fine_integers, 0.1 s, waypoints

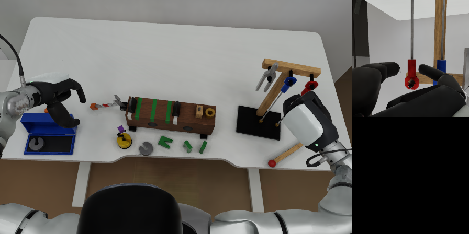R 337 -412 239, 88 -38 -27, 40 92 0, 30, tips -10 87 193, -11 134 195, -17 98 120, -37 101 116, -58 102 120. L 360 201 169, -7 -34 -94, 99 -15 -1, 56, tips -6 68 202, -4 139 207, 5 92 125, 26 97 121, 46 100 126. Camera -22 -13 868, 45 -7 -89, -5 -100 5
33716,-41169,23904,3770,18203,-2851,3030,-1033,8698,19253,-1146,13439,19460,-1686,9791,12028,-3747,10096,11617,-5781,10247,12030,36006,20111,16875,21944,18849,-4068,5553,-555,6797,20226,-423,13852,20688,521,9218,12460,2553,9741,12138,4557,10049,12582

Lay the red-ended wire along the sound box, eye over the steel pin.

34171,-41304,23771,3779,18269,-2818,2854,-1032,8683,19259,-1148,13447,19463,-1686,9791,12027,-3747,10096,11617,-5781,10247,12029,36062,20163,16816,21986,18746,-4066,6025,-555,6848,20215,-423,13847,20687,521,9219,12459,2553,9742,12137,4556,10051,12578
